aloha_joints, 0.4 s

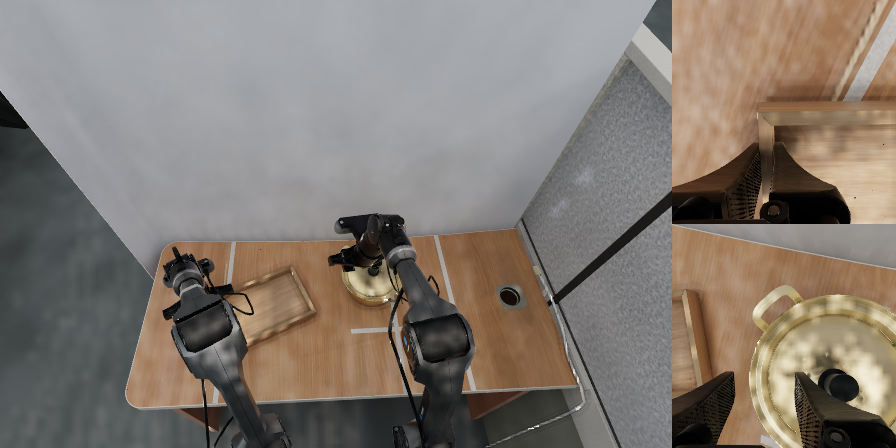R joints 9 106 -83 12 61 -8, 391 -44 127, 18 24 -95, 24 -95 -19, 44. L joints 28 112 -74 -3 55 9, 319 335 24, -2 -1 -100, 40 -92 0, 8. Camera -83 32 998, 57 -3 -82, -4 -100 1
[0.491, 1.947, -1.294, -0.055, 0.955, 0.150, 0.09, 0.151, 1.850, -1.457, 0.213, 1.063, -0.134, 0.44]

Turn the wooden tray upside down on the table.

[0.481, 1.923, -1.253, -0.055, 0.944, 0.136, 0.00, 0.508, 1.949, -1.539, -0.018, 1.107, 0.122, 0.44]
